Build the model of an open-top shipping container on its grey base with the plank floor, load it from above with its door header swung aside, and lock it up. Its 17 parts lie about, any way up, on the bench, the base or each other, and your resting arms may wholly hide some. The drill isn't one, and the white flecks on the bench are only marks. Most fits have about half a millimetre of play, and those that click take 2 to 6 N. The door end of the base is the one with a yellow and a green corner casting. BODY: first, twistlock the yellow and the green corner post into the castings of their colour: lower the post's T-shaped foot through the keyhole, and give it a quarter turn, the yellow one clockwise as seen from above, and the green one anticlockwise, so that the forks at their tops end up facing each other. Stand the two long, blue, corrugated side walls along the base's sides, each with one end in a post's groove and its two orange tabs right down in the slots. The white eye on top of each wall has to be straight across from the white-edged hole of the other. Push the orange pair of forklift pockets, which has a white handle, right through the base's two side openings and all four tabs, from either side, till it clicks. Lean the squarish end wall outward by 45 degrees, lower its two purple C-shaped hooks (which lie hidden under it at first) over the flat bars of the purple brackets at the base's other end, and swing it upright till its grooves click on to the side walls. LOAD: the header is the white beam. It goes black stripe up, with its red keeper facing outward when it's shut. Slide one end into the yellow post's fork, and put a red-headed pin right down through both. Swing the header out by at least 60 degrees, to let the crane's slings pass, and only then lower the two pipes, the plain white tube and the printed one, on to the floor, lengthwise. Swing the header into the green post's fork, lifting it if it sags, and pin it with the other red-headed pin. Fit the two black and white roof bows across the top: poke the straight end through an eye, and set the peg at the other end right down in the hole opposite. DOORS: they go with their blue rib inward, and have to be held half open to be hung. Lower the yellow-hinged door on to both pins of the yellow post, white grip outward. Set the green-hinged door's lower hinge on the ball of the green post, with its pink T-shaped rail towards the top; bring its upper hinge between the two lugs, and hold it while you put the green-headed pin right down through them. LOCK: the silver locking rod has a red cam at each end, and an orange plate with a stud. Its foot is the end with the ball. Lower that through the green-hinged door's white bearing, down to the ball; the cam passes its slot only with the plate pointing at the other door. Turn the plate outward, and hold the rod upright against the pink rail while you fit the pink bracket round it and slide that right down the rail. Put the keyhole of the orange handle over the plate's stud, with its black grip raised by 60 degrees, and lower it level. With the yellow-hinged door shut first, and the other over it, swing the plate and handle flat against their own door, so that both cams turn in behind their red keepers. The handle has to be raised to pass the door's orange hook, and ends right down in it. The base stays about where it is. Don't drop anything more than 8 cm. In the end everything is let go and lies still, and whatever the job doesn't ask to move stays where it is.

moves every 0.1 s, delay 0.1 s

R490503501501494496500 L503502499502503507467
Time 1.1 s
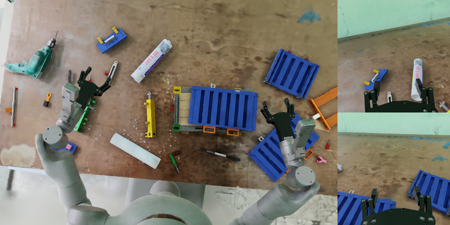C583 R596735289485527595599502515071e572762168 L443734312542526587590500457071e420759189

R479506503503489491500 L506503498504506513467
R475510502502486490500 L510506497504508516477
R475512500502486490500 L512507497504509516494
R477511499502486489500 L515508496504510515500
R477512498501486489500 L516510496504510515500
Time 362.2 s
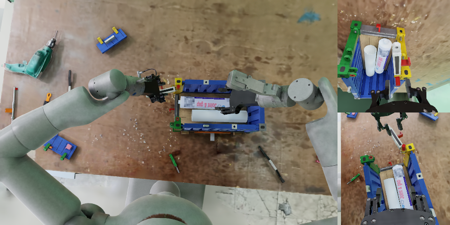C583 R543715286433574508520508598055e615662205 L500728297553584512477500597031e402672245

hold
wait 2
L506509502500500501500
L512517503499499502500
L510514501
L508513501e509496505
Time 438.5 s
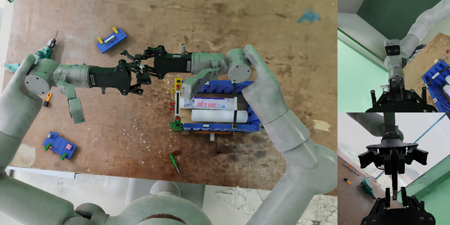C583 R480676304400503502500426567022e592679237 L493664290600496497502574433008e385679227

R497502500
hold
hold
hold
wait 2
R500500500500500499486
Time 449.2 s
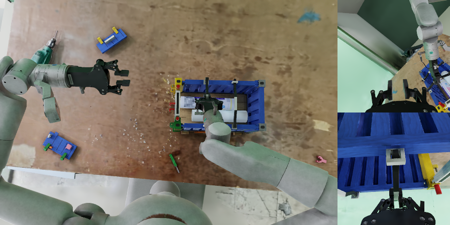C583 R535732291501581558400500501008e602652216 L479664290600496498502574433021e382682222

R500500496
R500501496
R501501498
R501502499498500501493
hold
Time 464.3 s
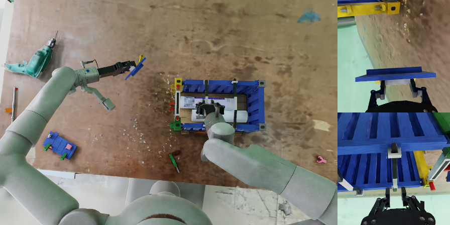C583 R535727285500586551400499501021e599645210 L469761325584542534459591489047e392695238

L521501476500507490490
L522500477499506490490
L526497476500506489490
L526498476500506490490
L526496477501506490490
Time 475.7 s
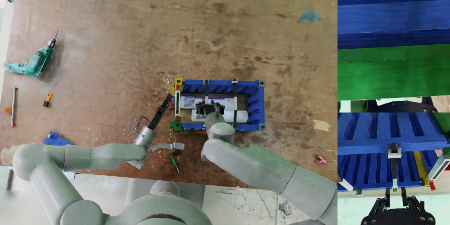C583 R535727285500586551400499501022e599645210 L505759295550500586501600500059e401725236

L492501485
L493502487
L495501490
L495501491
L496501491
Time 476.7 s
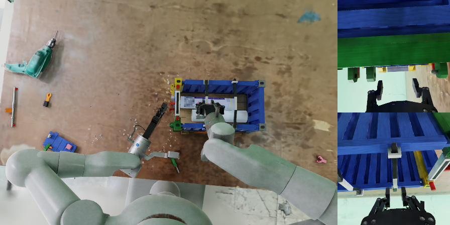C583 R535727285500586551400499501022e599645210 L500759287550500586501600500059e397725232

L500501497e498503495
Le498503495
hold
hold
hold
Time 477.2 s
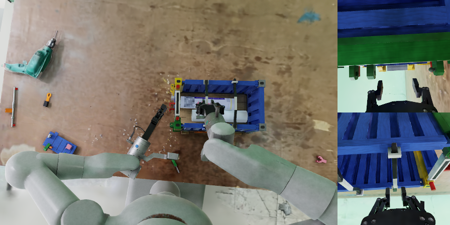C583 R535727285500586551400499501022e599645210 L500760286550500586501600500059e396726230

hold
L500501500499500500500e499500499
L499503502496500498500e498502496
L498507505493499495500e497505491
L497510508489498492500e496508487
L495513510487497490500e495509484
L493513511485497488500e494509480
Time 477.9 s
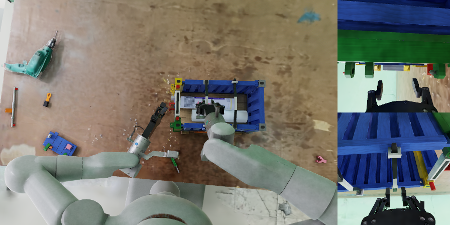C583 R535727285500586551400499501022e599645210 L500763288550506587512598486059e394728225

L491513511484497486500e493509477
L487510512485496485500e492508475
L485508512485496484500e491506473
L482505512486497484500e491504472
L480501512488498484500e490502472
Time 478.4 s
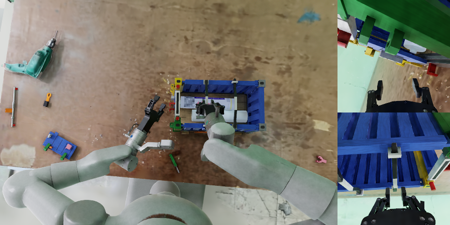C583 R535727285500586551400499501022e599645210 L494767294549516586540584462059e390731214

L477497512490498484500e491500473
L476494512493498485500e492498475
L475491510495498487500e492496477
L476490508496499488500e493495479
L479488507497499490500e494495482
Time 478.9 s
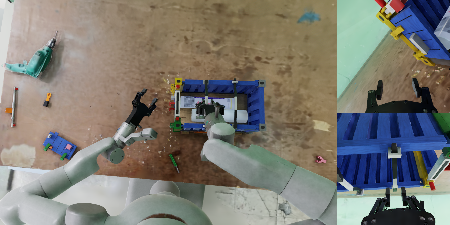C583 R535727285500586551400499501022e599645210 L484762299552512585561565454059e387730202

L481490506498499493500e495495486
L487491504500500495500e496496490
L492495502500500497500e498497494
L496500501e499499497
hold
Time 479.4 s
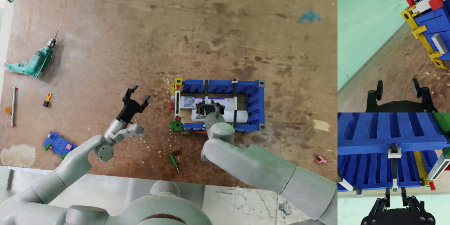C583 R535727285500586551400499501022e599645210 L478758301552508585566559454059e385729197

hold
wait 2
L499502500499500499500e500501499
L499505500497500497500e502503495
L498509500493501495500e504507491
L496512499490501493500e506510485
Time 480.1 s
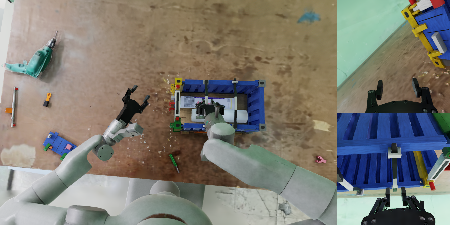C583 R535727285500586551400499501022e599645210 L478760301554511584568554450059e386730194

L492514499489500490500e508512480
L488516497488499488500e510514475
L482517496487499486500e511513470
L475515493487499485500e512511465
L465513490488497484500e514508460
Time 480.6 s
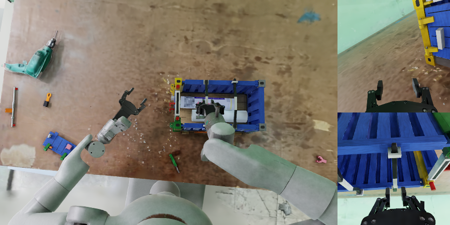C583 R535727285500586551400499501022e599645210 L472767298558516580576525440059e391735182

L456511487489496484500e515505456
L448509483491495484500e517501455
L439505478493493485500e517496454
L433502472495492488500e518491453
L431499467497492491500e518487455
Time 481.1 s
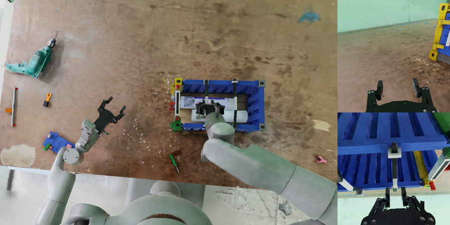C583 R535727285500586551400499501022e599645210 L447769288556511582583494445059e399735161

L431495463499492493500e518484459
L433492460501492495500e517482463
L439489459501493498500e516481467
L448489461501494500500e515482472
L458488467501494501500e513484478
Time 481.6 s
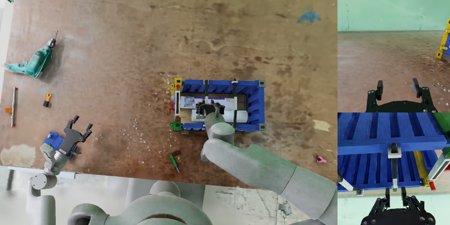C583 R535727285500586551400499501022e599645210 L416764269547506588588488454059e407728144

L469491475501496501500e509487484
L482494484e505492491
L492498493e503496496
L498499498
hold
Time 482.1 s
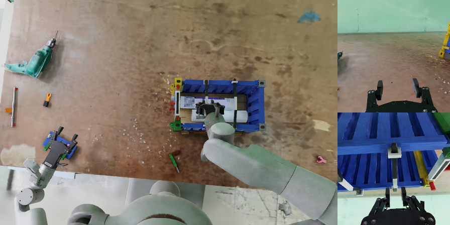C583 R535727285500586551400499501022e599645210 L408761262544505590589489457059e409723138

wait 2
L496505493499500501500e499495498
L486516475497500503500e493482495
L472530451495501506500e486467494
L464538431492502509500e481457495
L461535423489502511500e481454498
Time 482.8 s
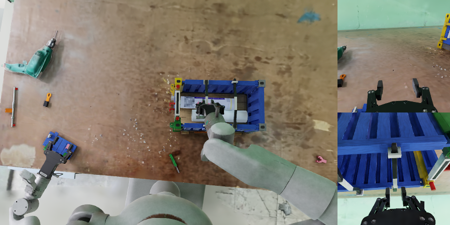C583 R535727285500586551400499501022e599645210 L397771241545515588590496456059e405713137

L466526430489503512500e484459501
L477516452493503509500e489474502
L491508479496501503500e495489502
L499503495
hold
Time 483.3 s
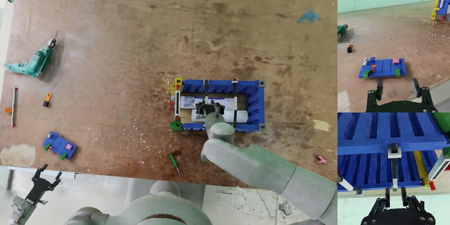C583 R535727285500586551400499501022e599645210 L389776225545526585589500454059e401702137

hold
hold
L500501500500500500462
L500501500500500500462
L500500500500500500473
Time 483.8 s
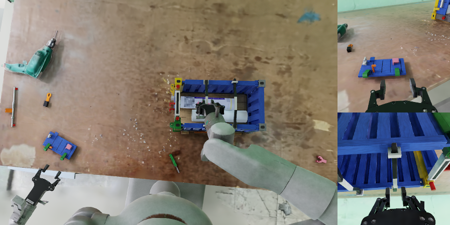C583 R535727285500586551400499501022e599645210 L389776224545526585589500454029e401702137

L500500501500500500492
hold
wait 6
L506503508
L512506517500501500500
L510503513
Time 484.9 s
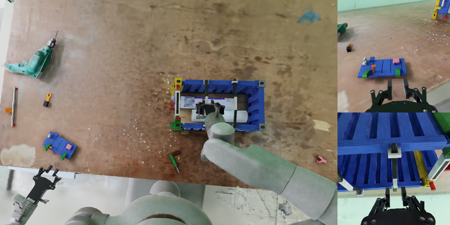C583 R535727285500586551400499501022e599645210 L391778228545527585589500453022e401703137

L507502512e509516496
L507504512e512519495
L505500513
L503500510
L504502509
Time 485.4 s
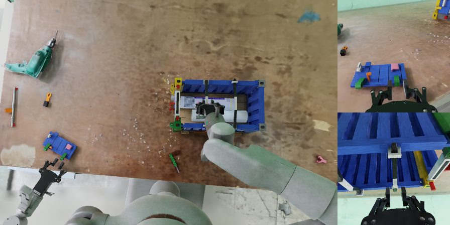C583 R535727285500586551400499501022e599645210 L394779233545526585588500453022e403708137

L505502508e507513498
L504502507e509514497
L501499507
L502500505
L502501504
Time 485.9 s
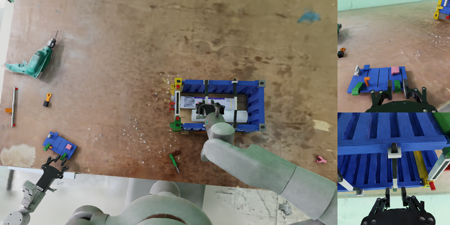C583 R535727285500586551400499501022e599645210 L396780236546526585588500453022e405712136

L502502503
L501501502e506509499
L500500501500500500490e506508499
L499498501501500500490
L500499500501500500494
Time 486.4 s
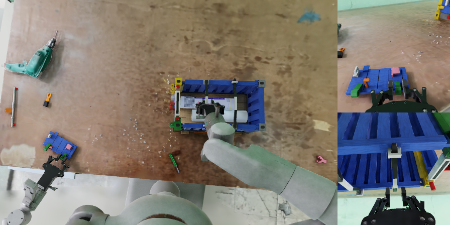C583 R535727285500586551400499501022e599645210 L397781237546526585588500453013e406714136

hold
hold
hold
L500500500500500500487
L501501501500500500487
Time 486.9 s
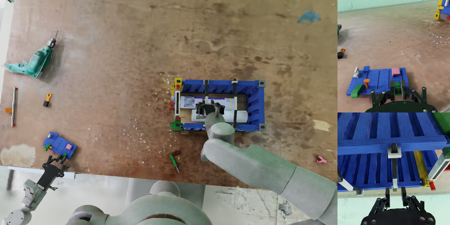C583 R535727285500586551400499501022e599645210 L397781237546526585588500453011e406714136

L501501501500500500489
L500500501500500500489
L500500500500500500489
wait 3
L500496500
L500492500
L499480500
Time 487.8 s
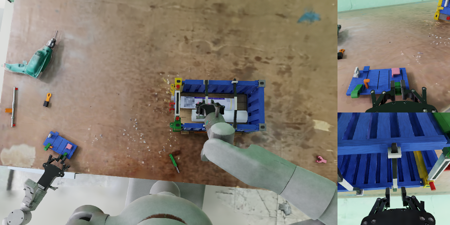C583 R535727285500586551400499501022e599645210 L397780238546526585588500453011e407713135

L499471500
L499467499e512488488
L499467499e515493488
L499479499
L500492499
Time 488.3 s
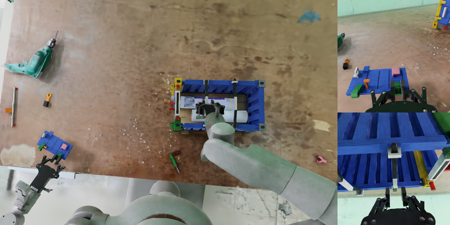C583 R535727285500586551400499501022e599645210 L397766238545526585588500453011e410709132

hold
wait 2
R500495510503498497495 L509493510503503502490
R501489521506495493495 L518487520506506504490
R500487525507494492500 L523483526508508505490
R500487524507495492500 L524483526508508505490e500519506
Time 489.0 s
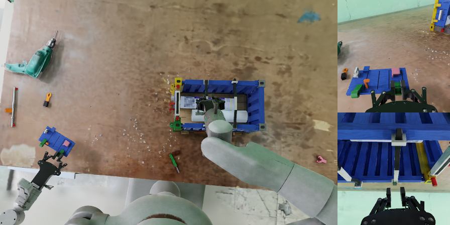C583 R536724292503582557400507496018e597644212 L402762243550523583585507447011e410710133

R500488522506495492500 L525483526508508506490e501521507
R500489522506495492500 L524481526509507506490
R501489521507495491500 L524483525508507506490
R501489519507495491500 L526484525508508507490
R500489518506496491500e493501508 L527485525508508507490
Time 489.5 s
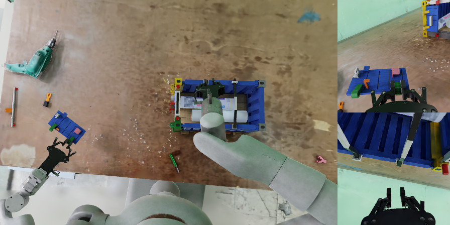C583 R536717303509574567403523488018e591642215 L415755256559519579575523438011e407717137

R500489518506496491500e493501508 L527486525508507507490
R498490517506495492500 L527487525508507508490
R498490516506495492500 L527487526507507508490
R499490515506496491500 L526488527507506508490
R499490515506496490500 L525488527508505508490
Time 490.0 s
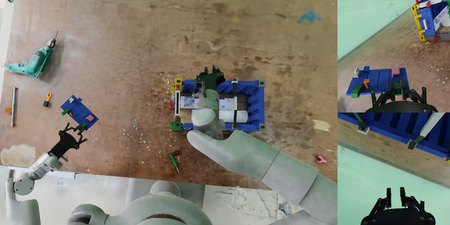C583 R535711312514563576409539485018e587641217 L427749268564519574563541434011e401722145

R499489515507496490500 L525489527508505508490
R498489514507497491500 L525489529507505509490
R497489513506497491500 L524489530507504509490
R497489513506496491500 L524489529507504509490
R497489513506496490500 L523490529507503509490
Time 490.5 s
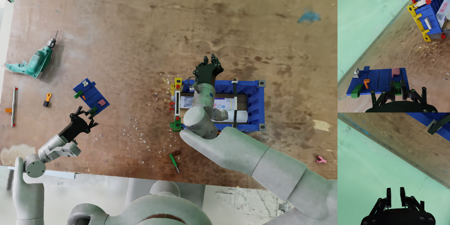C583 R534705319518551584418555484017e581640219 L438745282566521572550558436011e394726157

R497490512506496490500 L523489530507503509490
R496489512507496490500 L523489530506503509490
R496490511507497491500 L522488530506502509490
R495490511506497491500 L522488530506502509490
R495490511506497490500 L522488530506502509490
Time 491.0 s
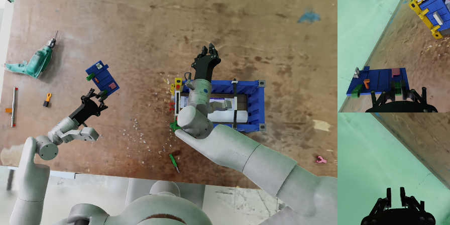C583 R532699325520537591430570487017e576640221 L448741298565525572538572441011e386726174

R495491511506497490500e494505508 L522488530506501510490
R494491510507497490500e496507509 L522488529506500510490
R493494509506497491500 L522487529506501510490
R492494509506497491500 L522486528506501510490
R493493510506497491500 L522485528507500511490
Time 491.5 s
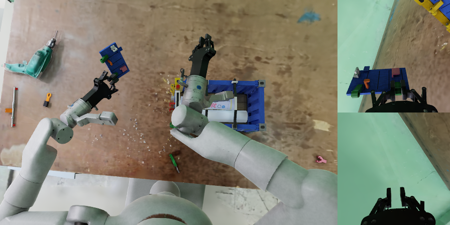C583 R529694330520522596444582493017e572641225 L459736312560530574524582448011e381721194

R493493509506497490500 L523484528507500511490
R493493509507497490500e497510510 L523482527508500511490
R492493509507498490500e499513513 L525479526509499510490
R493497508506498492500 L525480524508499509490
R495499505503499495500 L527480522508500509490
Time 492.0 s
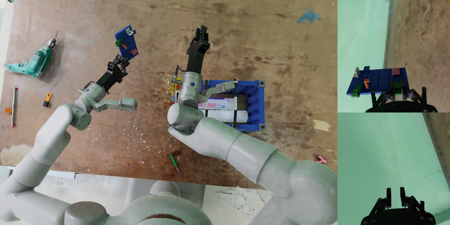C583 R525689335517506598459591502017e569644228 L469730325552532579507591458011e385722213

R499502502 L528480521508500511490
R500501500e508507504 L525482517507500509490
Re510508505 L526481515508500509490
R501502500 L528482515509499511490
L526484511508500508490
